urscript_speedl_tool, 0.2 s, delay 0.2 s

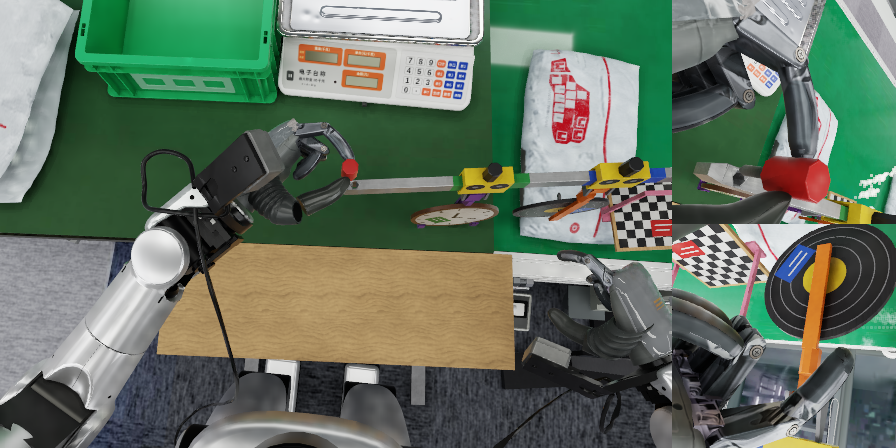R 290 692 67, -34 84 42, 5 -43 90, 65, tips 76 114 123, 70 163 133, 26 100 80, 22 99 84, 8 124 87. L 13 555 175, 99 4 -15, -15 2 -99, 15, tips 38 -137 104, 22 -134 144, -11 -109 87, -17 -112 85, -26 -133 88. Camera 908, 0 98 20, 100 0 0

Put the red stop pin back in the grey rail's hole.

speedl(in_tool([-0.015, -0.012, 0.007, -0.02, -0.01, 0.03]), a=5) # right
rq_move(82) # right
set_thumb([0.000, 0.000, 0.000]) # right
set_index([0.000, 0.000, 0.000]) # right
set_middle([0.000, 0.000, 0.000]) # right
set_ring([0.000, 0.000, 0.000]) # right
set_little([0.000, 0.000, 0.000]) # right
speedl(in_tool([-0.002, -0.001, 0.015, -0.01, 0.10, -0.06]), a=5) # left
rq_move(255) # left
set_thumb([0.000, 0.000, 0.000]) # left
set_index([0.000, 0.000, 0.000]) # left
set_middle([0.000, 0.000, 0.000]) # left
set_ring([0.000, 0.000, 0.000]) # left
set_little([0.000, 0.000, 0.000]) # left
